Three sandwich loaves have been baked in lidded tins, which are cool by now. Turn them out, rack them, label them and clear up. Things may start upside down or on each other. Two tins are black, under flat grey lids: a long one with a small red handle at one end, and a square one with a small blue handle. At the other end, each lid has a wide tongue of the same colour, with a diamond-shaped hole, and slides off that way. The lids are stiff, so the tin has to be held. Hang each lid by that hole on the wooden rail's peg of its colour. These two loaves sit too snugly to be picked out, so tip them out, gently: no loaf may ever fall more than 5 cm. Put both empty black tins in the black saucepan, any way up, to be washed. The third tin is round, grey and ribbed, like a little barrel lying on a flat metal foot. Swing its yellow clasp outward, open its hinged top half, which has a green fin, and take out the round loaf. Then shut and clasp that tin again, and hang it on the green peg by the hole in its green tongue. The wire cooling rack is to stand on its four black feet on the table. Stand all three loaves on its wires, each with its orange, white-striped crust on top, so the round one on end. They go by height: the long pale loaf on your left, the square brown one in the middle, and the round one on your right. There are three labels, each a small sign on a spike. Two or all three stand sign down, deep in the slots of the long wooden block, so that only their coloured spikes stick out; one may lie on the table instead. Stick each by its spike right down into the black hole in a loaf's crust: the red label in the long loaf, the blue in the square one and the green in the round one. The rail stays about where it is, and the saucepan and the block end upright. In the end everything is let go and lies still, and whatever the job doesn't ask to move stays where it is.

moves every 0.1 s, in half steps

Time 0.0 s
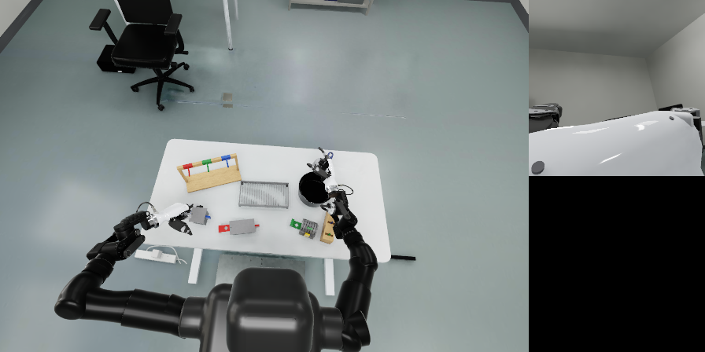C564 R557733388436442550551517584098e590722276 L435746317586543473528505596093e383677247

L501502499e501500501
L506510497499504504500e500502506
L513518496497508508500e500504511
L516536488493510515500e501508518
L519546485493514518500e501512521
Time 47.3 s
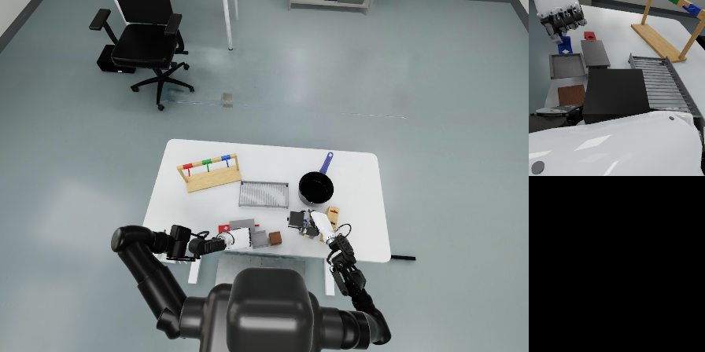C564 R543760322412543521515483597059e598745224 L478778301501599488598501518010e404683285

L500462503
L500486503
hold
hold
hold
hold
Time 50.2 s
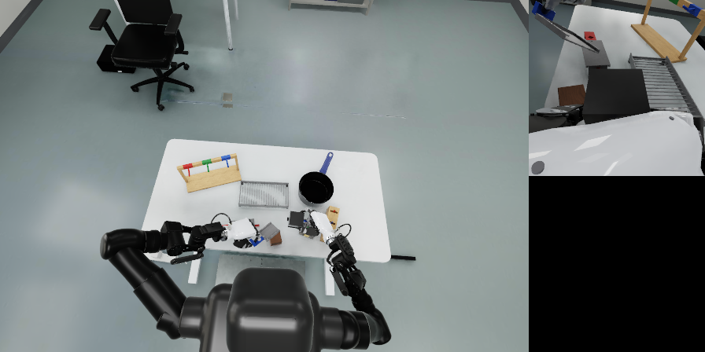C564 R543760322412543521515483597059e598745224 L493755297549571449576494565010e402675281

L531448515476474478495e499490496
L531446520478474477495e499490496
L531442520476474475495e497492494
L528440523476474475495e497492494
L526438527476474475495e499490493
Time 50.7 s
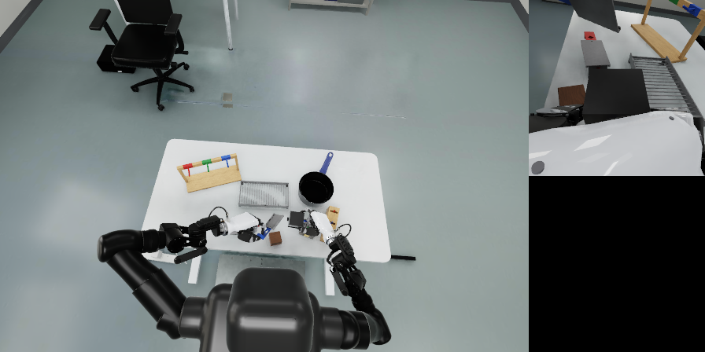C564 R543760322412543521515483597059e598745224 L501741301574545450556498583010e401673280

L523436530478472474495e499490493
L519436534478472474495e499490493
L516436534478474474495e499492493
L515436538478472474495e497492494
L510438543478472474495e499492493
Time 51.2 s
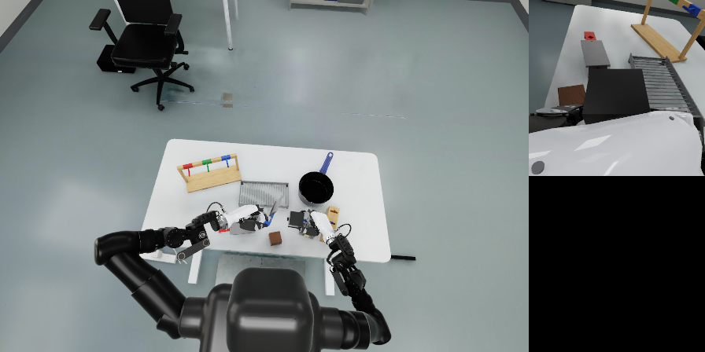C564 R543760322412543521515483597059e598745224 L506724310593515466533508594010e401670278

L506440541478472474495e499492493
L501440544478472474495e497492491
L496444542478474474495e497492491
L493448542479474476495e497492491
L489452544478472477495e497492491
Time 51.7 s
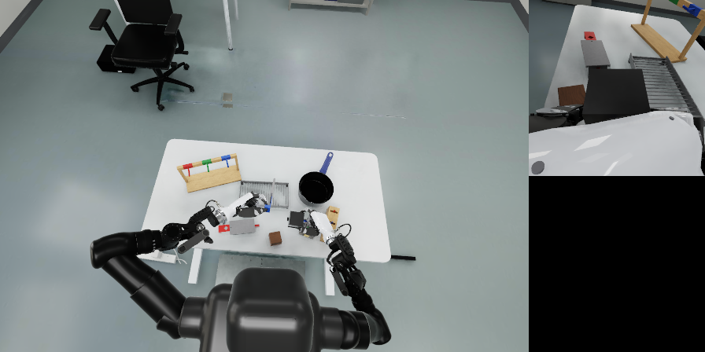C564 R543760322412543521515483597059e598745224 L505710321599486491512525596010e400668276

L488454542478474477495e497492491
L487458538479476478495e497492491
L482464539481476480495e497492491
L479468536481476480495e497494491
L480470534479476481495e497494491
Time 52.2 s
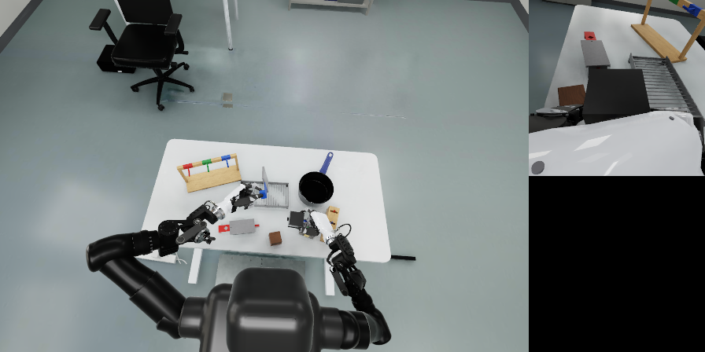C564 R543760322412543521515483597059e598745224 L501701331593468519497544590010e399667274

L480476531481478483495e499494493
L480480525482480484495e497494494
L480482522482482484495e497496494
L481486521483482486495e497496494
L480488519485482487495e499496496
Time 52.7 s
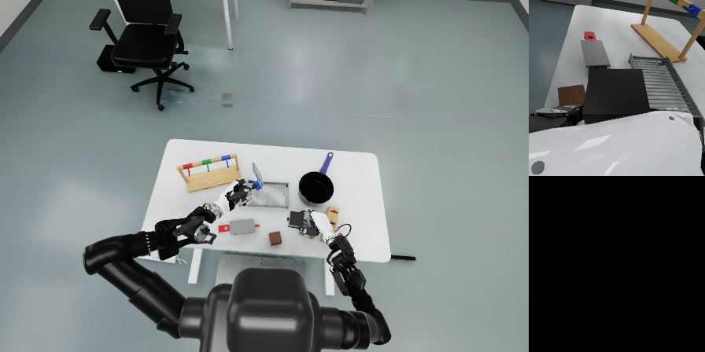C564 R543760322412543521515483597059e598745224 L495697338582461541490561579010e399665273

L481492515483486488495e497494494
L484494512485486490495e499496496
L484494512487486490495e500496497
L487496510489490491495e499496496
L490498507489492491495e499498496
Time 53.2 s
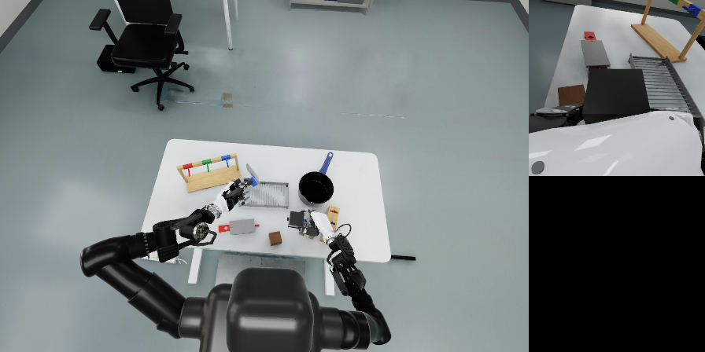C564 R543760322412543521515483597059e598745224 L491697340573460556487572568010e399664272

L490498507490492493495e500498497
L490498507493492496495e500498497
L493498504494494497495e499498499
L497498503494496497495e499500499
L497498503e499500499
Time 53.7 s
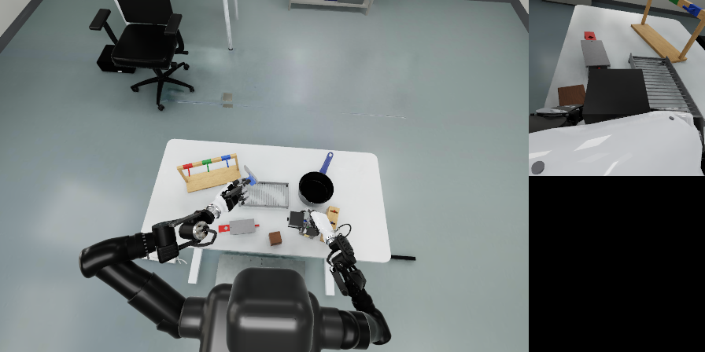C564 R543760322412543521515483597059e598745224 L490697341568461562487577563010e399664271

Le499500499
hold
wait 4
L499502504499498499495e503502503
L493514521492492494495e507504510
L486530541483486488495e514506520
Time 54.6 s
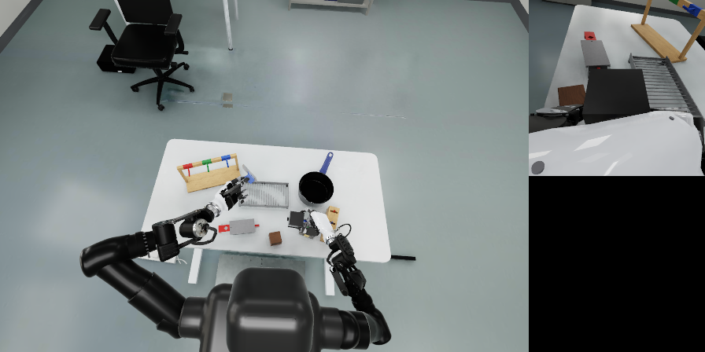C564 R543760322412543521515483597059e598745224 L488698345564462567487580559010e399665273

L480546558478480485495e521510530
L473560570472472482495e526514539
L466576577466466480495e532520544
L460590580466462480495e534526547
L455598577466458480495e537530547
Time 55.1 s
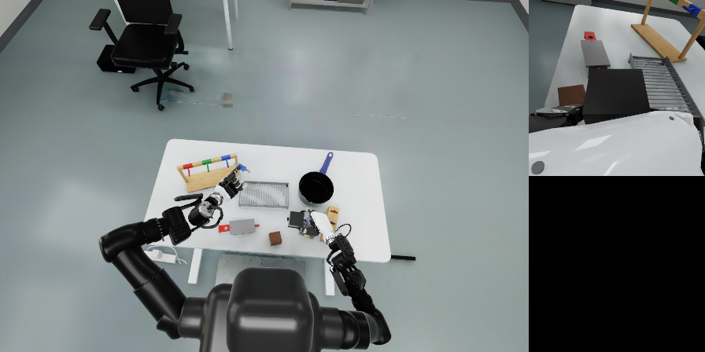C564 R543760322412543521515483597059e598745224 L478715364533474591490595531010e406669282

L451606567468458478495e537534545
L449606557471458481495e536538540
L451604544473458484495e536538537
L457594530478462485495e533536532
L466582519482468490495e526534525
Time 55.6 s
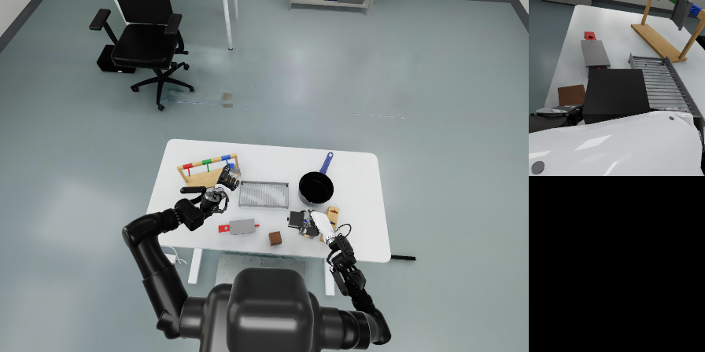C564 R543760322412543521515483597059e598745224 L465737376496493600499600507010e413677290

L474562511486476494495e521526519
L487540504490488496495e513516510
L497518500e507508504
L501506499
L503504497
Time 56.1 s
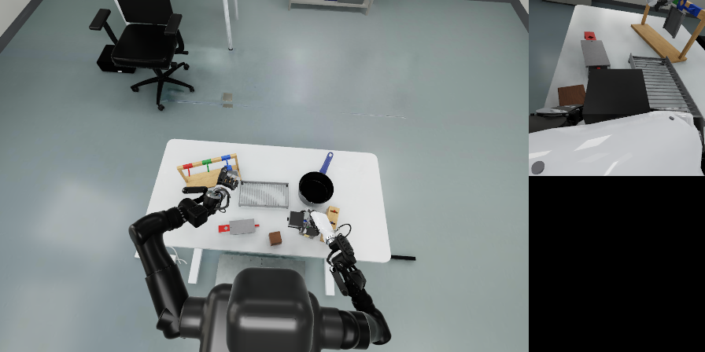C564 R543760322412543521515483597059e598745224 L461745378484500599502600501010e416680292

L503504497
L503504497
L503504497
L503504497
L503504497
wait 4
L497502508499500501495
L495506515494500503495
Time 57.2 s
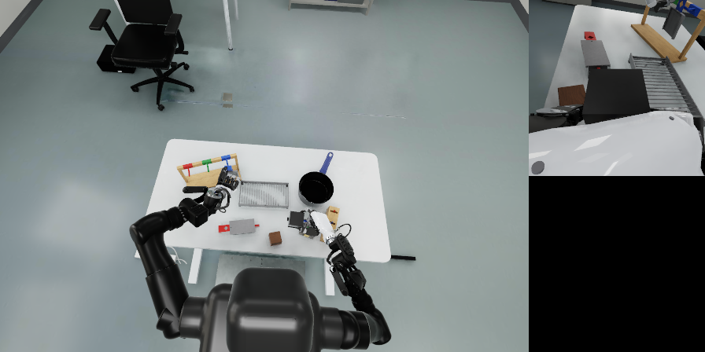C564 R543760322412543521515483597059e598745224 L461747379485501599502600499010e417681293

L495506518
L495502518
L497502511
L496502510
L497504511
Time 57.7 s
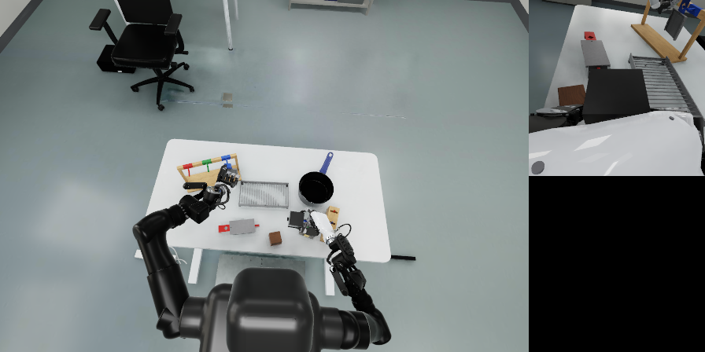C564 R543760322412543521515483597059e598745224 L460747382485503599501600498010e418681294

L496504513
L497502511
L497502511
L497502511
L497502511
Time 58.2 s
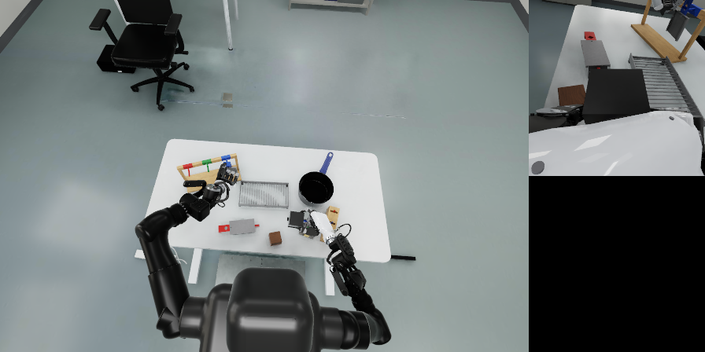C564 R543760322412543521515483597059e598745224 L459748385484503599501600498011e419682294

L498502507
L497502506
L497500508
L496500510
L497502511
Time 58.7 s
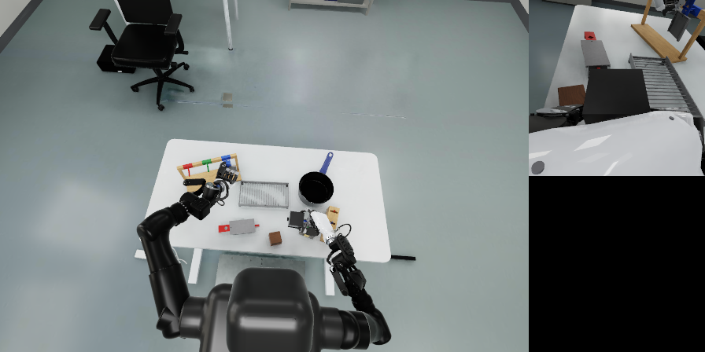C564 R543760322412543521515483597059e598745224 L459749386484502599501600498011e420683295

L496502510
L498500507
L499504504
L500506503
L499506501
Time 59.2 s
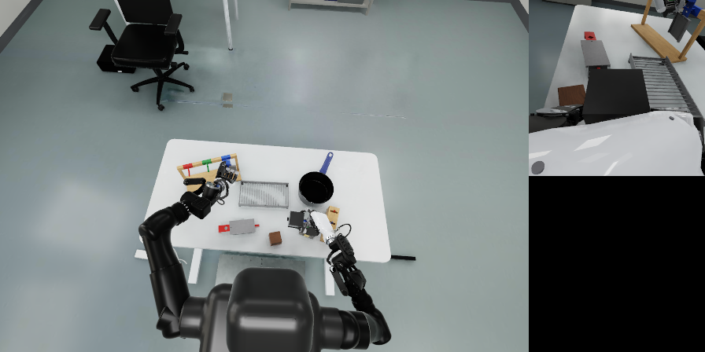C564 R543760322412543521515483597059e598745224 L458750387484503599501600497011e421684295

L500502503
hold
hold
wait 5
L500500500500500500527
L500500500500500500527
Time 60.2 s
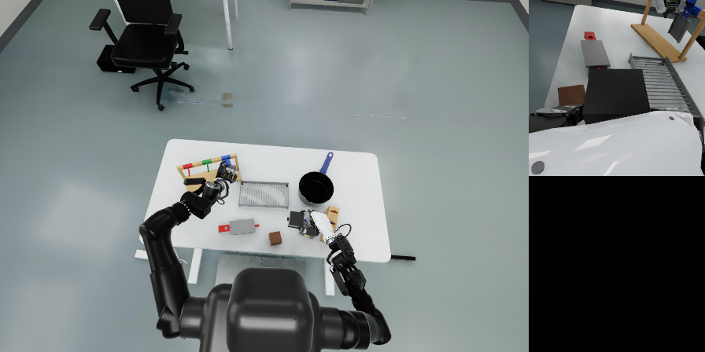C564 R543760322412543521515483597059e598745224 L458750388485502599501600498019e421684295

L500500500500500500515
hold
hold
hold
hold
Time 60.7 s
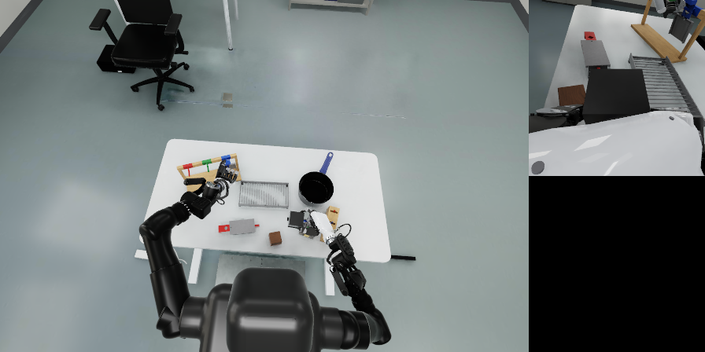C564 R543760322412543521515483597059e598745224 L458750388485502599501600498027e421684295

L494500494
L489500491
L485500490
L486498491
L487498493
